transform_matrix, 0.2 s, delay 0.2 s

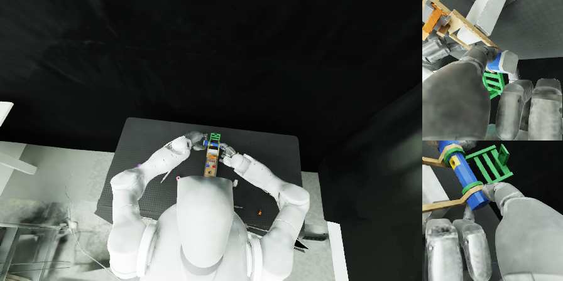R 556 -47 116, 63 77 -5, 8 0 100, 21, tips -41 -82 195, -39 -111 195, -21 -77 97, -3 -80 91, 17 -87 79. L 561 48 117, 7 -46 -88, 100 5 6, 24, tips -43 84 194, -42 115 194, -20 80 100, 0 82 92, 19 85 84. Camera 52 -12 1242, 43 2 -90, 10 -99 2
right matrix: -0.769 0.080 0.634 0.556 0.636 -0.003 0.772 -0.047 0.064 0.997 -0.048 0.116; gripper: 0.021; thumb: -0.041 -0.082 0.195; index: -0.039 -0.111 0.195; middle: -0.021 -0.077 0.097; ring: -0.003 -0.080 0.091; little: 0.017 -0.087 0.079
left matrix: -0.015 0.997 0.072 0.561 0.886 0.046 -0.461 0.048 -0.463 0.057 -0.884 0.117; gripper: 0.024; thumb: -0.043 0.084 0.194; index: -0.042 0.115 0.194; middle: -0.020 0.080 0.100; ring: 0.000 0.082 0.092; little: 0.019 0.085 0.084

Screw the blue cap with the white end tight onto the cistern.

right matrix: -0.770 0.081 0.633 0.555 0.635 -0.004 0.773 -0.047 0.065 0.997 -0.049 0.116; gripper: 0.000; thumb: -0.041 -0.081 0.195; index: -0.039 -0.112 0.195
left matrix: 0.036 0.985 0.168 0.560 0.886 0.046 -0.462 0.048 -0.463 0.165 -0.871 0.117; gripper: 0.000; index: -0.042 0.116 0.194
